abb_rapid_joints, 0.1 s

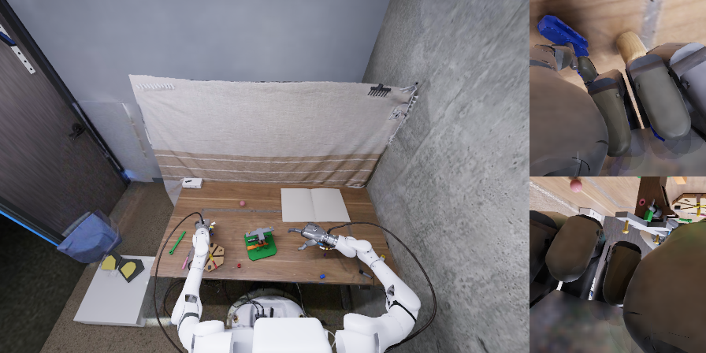R joints -22 -69 -52 -88 -24 49 -17, 494 -122 197, -6 72 -69, -79 -46 -41, 93, tips -25 -114 238, -28 -220 238, 4 -138 136, 28 -137 128, 36 -151 114. L joints 39 32 15 -80 61 19 -35, 647 401 35, 1 -1 -100, 82 57 0, 6, tips -48 160 216, -47 172 217, -24 140 124, -1 144 121, 16 150 113. Camera -42 73 1317, 67 -2 -74, -2 -100 1
T_ROB_R: MoveAbsJ [-22.3,-69.1,-52.1,-87.9,-23.5,48.7,-16.9], vmax, fine, tool0;
T_ROB_R: g_MoveTo 92.5;
T_ROB_R: Set_thumb [-24.8,-114.1,238.3];
T_ROB_R: Set_index [-28.4,-219.8,238.5];
T_ROB_R: Set_middle [3.7,-138.3,136.0];
T_ROB_R: Set_ring [28.3,-136.9,127.8];
T_ROB_R: Set_little [36.3,-150.8,114.0];
T_ROB_L: MoveAbsJ [38.8,32.1,14.6,-80.1,60.8,18.6,-34.8], vmax, fine, tool0;
T_ROB_L: g_MoveTo 5.6;
T_ROB_L: Set_thumb [-48.1,159.8,215.7];
T_ROB_L: Set_index [-47.3,171.9,216.7];
T_ROB_L: Set_middle [-24.2,140.1,124.4];
T_ROB_L: Set_ring [-0.8,144.2,121.4];
T_ROB_L: Set_little [16.0,150.4,113.2];

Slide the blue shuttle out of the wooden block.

T_ROB_R: g_MoveTo 93.7;
T_ROB_R: Set_thumb [-24.8,-114.7,238.4];
T_ROB_R: Set_index [-28.3,-219.6,238.5];
T_ROB_R: Set_middle [3.6,-138.3,135.9];
T_ROB_R: Set_ring [28.3,-136.8,127.9];
T_ROB_L: MoveAbsJ [38.7,31.8,14.8,-79.5,60.8,18.6,-34.4], vmax, fine, tool0;
T_ROB_L: g_MoveTo 0.0;
